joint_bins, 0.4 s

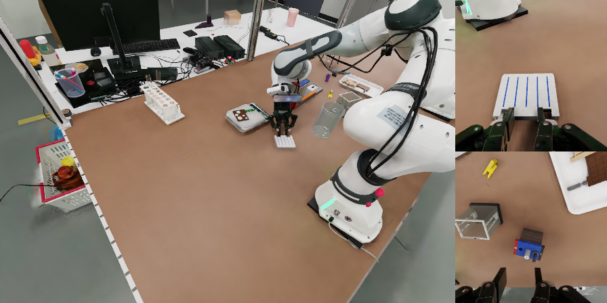R joints 62 -14 -28 -136 23 112 40, 285 -209 271, -38 28 -88, -30 -94 -17, 39. L joints -73 54 49 -113 -25 96 -147, 343 415 15, -64 45 -62, 58 81 0, 32. Camera 4 1103 672, 47 -47 -75, -64 -76 8

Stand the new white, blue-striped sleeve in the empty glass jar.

128 128 128 128 128 128 128 114 114 118 145 122 131 116 134 0
